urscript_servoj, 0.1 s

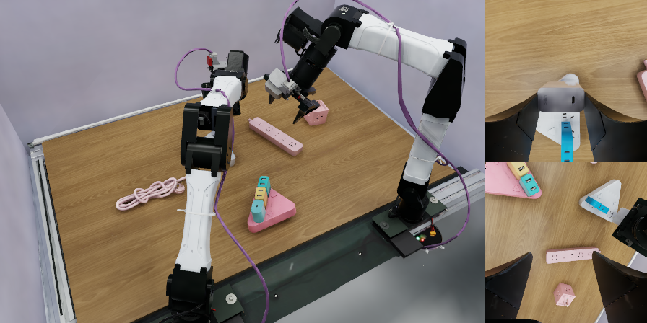R joints 35 93 102 -74 -23 -76, 281 -68 258, 7 53 -84, 88 36 30, 76. L joints -38 136 123 -37 -29 -17, 512 20 112, 72 6 -69, -8 -98 -17, 52. Camera -342 371 837, 62 -33 -71, -46 -89 1
servoj([0.6068, 1.6145, 1.7742, -1.2866, -0.3948, -1.3301]) # right
rq_move(18) # right
servoj([-0.6554, 2.3656, 2.1471, -0.6544, -0.5085, -0.2923]) # left
rq_move(92) # left

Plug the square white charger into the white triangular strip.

rq_move(19) # right
servoj([-0.6542, 2.3691, 2.1333, -0.6800, -0.5388, -0.3014]) # left
rq_move(133) # left
